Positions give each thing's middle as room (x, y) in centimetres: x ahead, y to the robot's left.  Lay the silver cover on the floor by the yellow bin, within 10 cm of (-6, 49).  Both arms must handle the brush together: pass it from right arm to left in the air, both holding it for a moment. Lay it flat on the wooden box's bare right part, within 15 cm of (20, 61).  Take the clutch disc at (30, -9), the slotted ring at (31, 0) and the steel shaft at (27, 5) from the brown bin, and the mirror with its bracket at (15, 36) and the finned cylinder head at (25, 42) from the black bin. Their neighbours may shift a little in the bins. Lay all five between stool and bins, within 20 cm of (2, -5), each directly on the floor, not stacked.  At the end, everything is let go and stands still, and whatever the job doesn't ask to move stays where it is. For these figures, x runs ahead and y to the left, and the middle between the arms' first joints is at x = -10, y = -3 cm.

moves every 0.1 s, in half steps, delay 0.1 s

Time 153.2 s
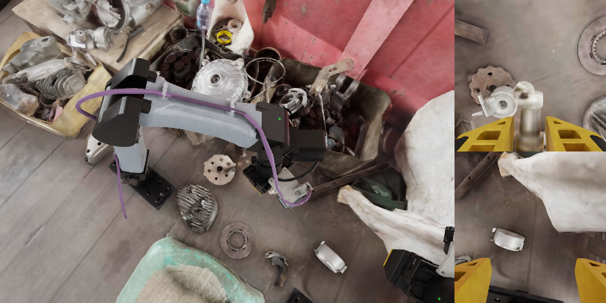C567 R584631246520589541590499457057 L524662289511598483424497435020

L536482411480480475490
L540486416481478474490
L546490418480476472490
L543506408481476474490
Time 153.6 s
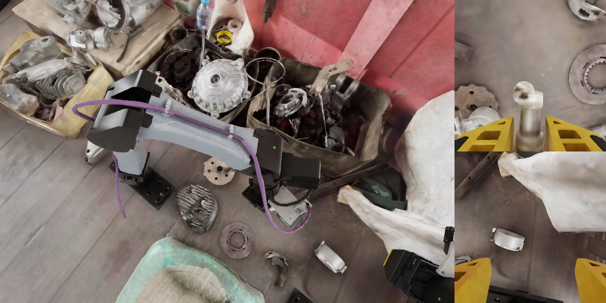C567 R584631246520589541590499457057 L524667281514598484430498429020

L539494419481482477490
L542508432479486478490
L544530446481488480490
L536552450482490484490
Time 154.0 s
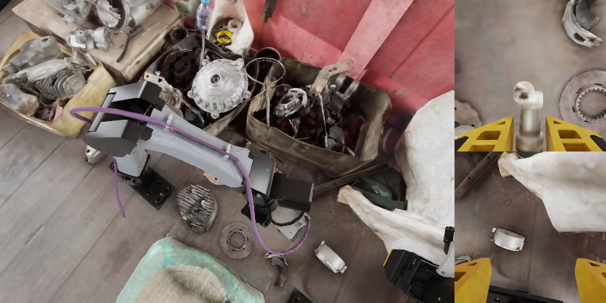C567 R584631246520589541590499457057 L525673274521597484437501423020

L533538449483496486490
L539526450482498484490
L544514453482500481490
L541518456482500481490
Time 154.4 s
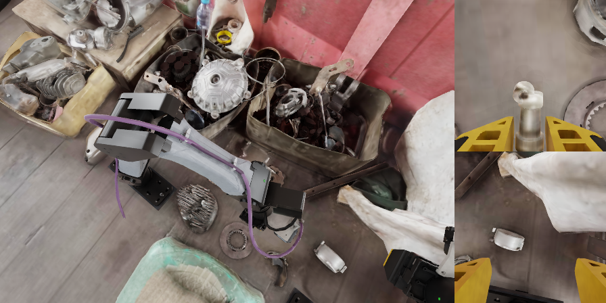C567 R584631246520589541590499457057 L525684273521597485439501421020

L534518456483502486490
L533512458484502487490
L534502456483504486490
L534498456483504486490
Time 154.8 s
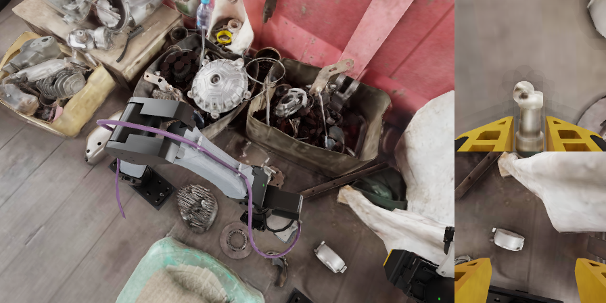C567 R584631246520589541590499457057 L526690273522596485440501420020

L530496457484504487490
L530498457484504487490
L527498457483504488490
L525498458484504490490
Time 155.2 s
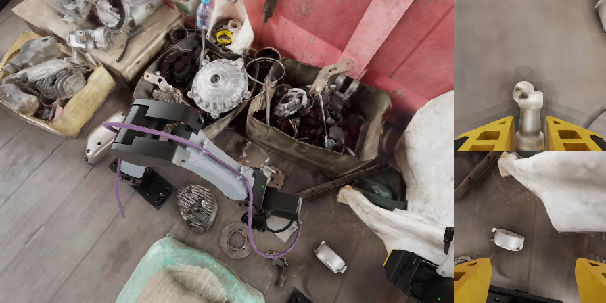C567 R584631246520589541590499457057 L526692273523596485440502420020

L525494458484504490490
L525490458484504490490
L524488460485504491490
L521488459485504491490
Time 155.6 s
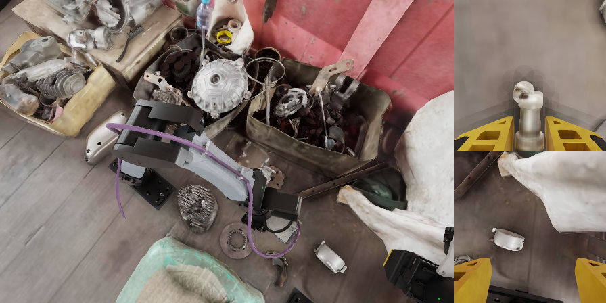C567 R584631246520589541590499457057 L527693272524596484440502420020

L520488461485504491490
L520488461485504491490
L520488461485504491490
L518488462485504494490
L517488460485504494490
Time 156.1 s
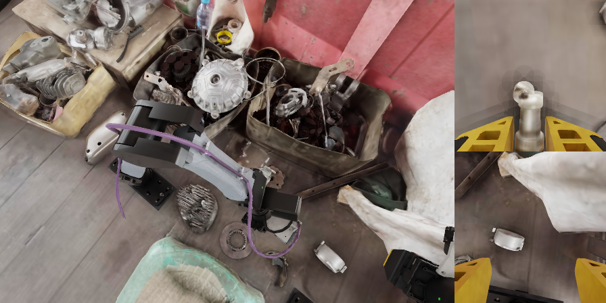C567 R584631246520589541590499457057 L527693272525596484440503420020

L517488460485504494490
L517488460485504494490
L517488460485504494490
L518488462486504493490
L518488465486504493490
L516488469488504495490
L514488473489502496490
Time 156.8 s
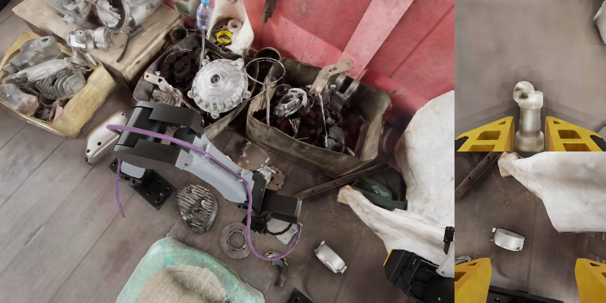C567 R584631246520589541590499457057 L528693271526595484439503421020

L512488474489502496490
L514488476489502496490
L514488476489504496490
L514488476489504496490
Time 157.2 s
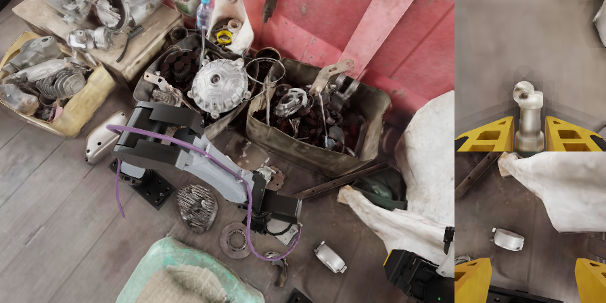C567 R584631246520589541590499457057 L528693271526595483440503420020

L514488476489504496490
L514488476489504496490
L514488476489504496490
L513488479489502496490
L512488483492502496490
L511490488495500497490
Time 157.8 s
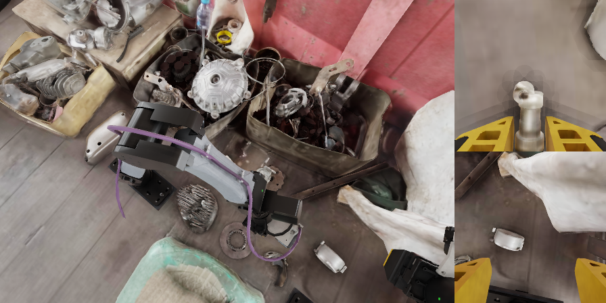C567 R584631246520589541590499457057 L528693269526595480439500421020

L512488493
L512488493
L512488493
L512488493
L513488494
L513488494
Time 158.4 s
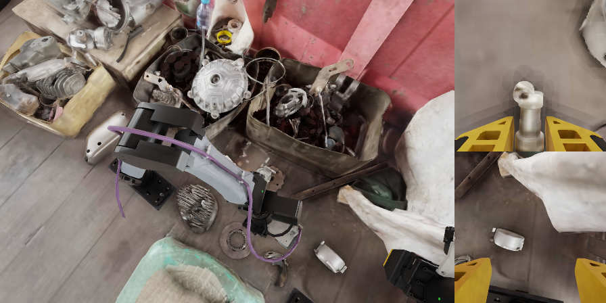C567 R584631246520589541590499457057 L528693268526594479439499421020

L510490497
L507494496
L506494498
L506494498
L506494498
L506494498
L506494498
L506494498
L506494498499500498514
L506494498499500498513
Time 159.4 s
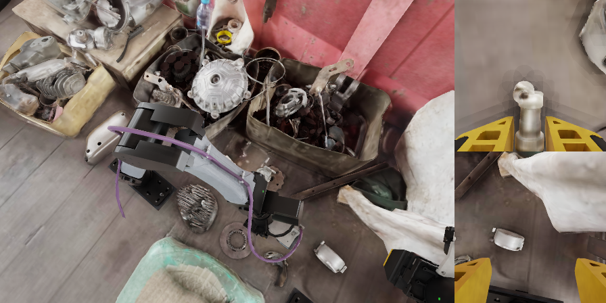C567 R584631246520589541590499457057 L529692268526594479439499421020

L506494498499500498511
hold
hold
hold
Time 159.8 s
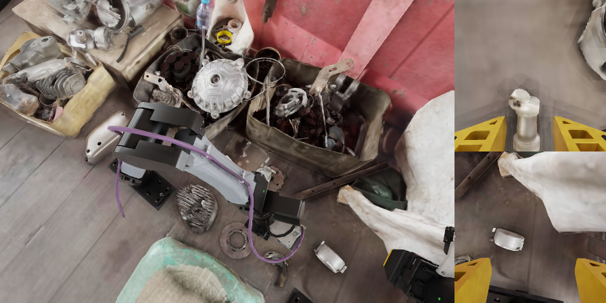C567 R584631246520589541590499457057 L529692267527594478439499421032

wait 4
L492480506
L486460511
L485416513
L485372513
L477344522
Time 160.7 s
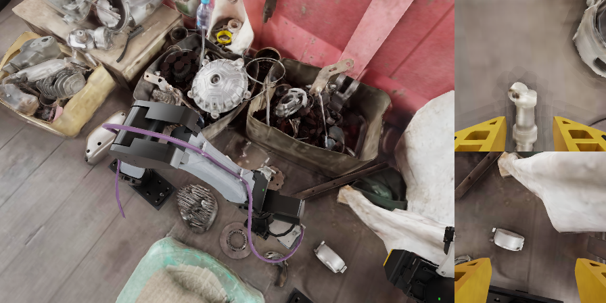C567 R584631246520589541590499457057 L529685268527594478439499421032

L461342535503500500500
L433390557508500509500
L417434576510500515500
L409464585512502518500
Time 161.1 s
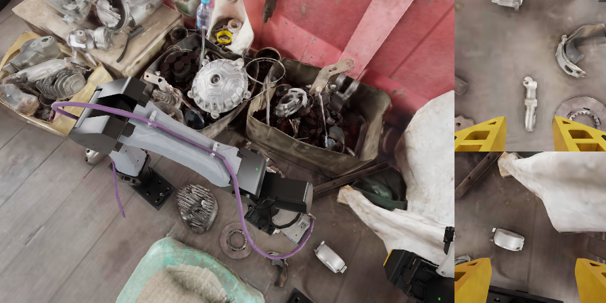C567 R584631246520589541590499457057 L528664270533592477439502420032

L422482566511504517500
L417488566510504515500
L414490568510506515500
L407488579510504515500
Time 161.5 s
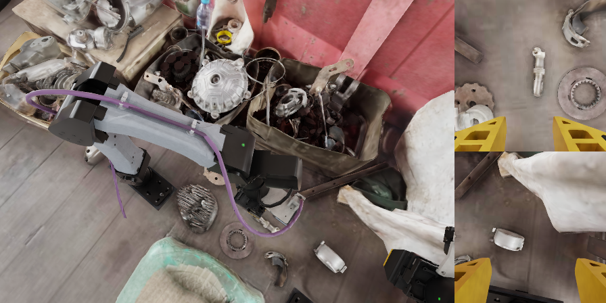C567 R584631246520589541590499457057 L521658279530594481440502420032

L420488563509504511500
L419490559507506512500
L413492561509506514500
L406490572510506515500
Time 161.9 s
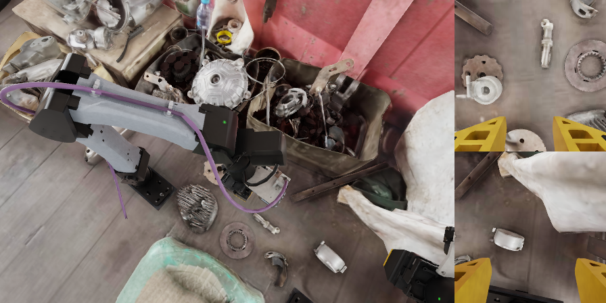C567 R584631246520589541590499457057 L513655289529594483441504419032

L418492557509506514500
L415492554508508516500
L412496557507508518500
L402492567508506519500
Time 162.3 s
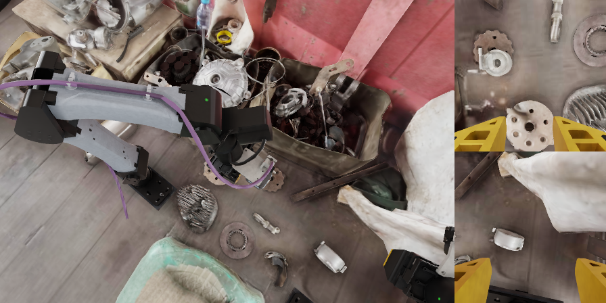C567 R584631246520589541590499457057 L505651300527595487442506419032

L414494550506508516500
L410494545504510517500
L410494548504510520500
L403490559504508520500
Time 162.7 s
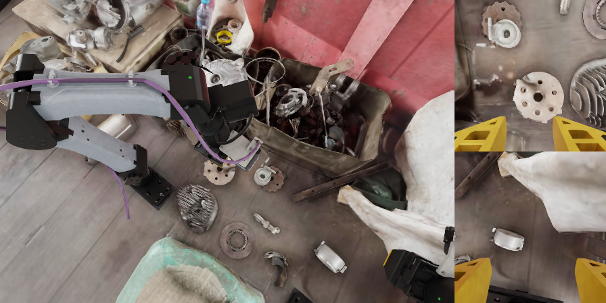C567 R584631246520589541590499457057 L498648308525596490443506418032

L418490542503510516500
L422486541501512514500
L423482545500514513500
L418480557500512513500
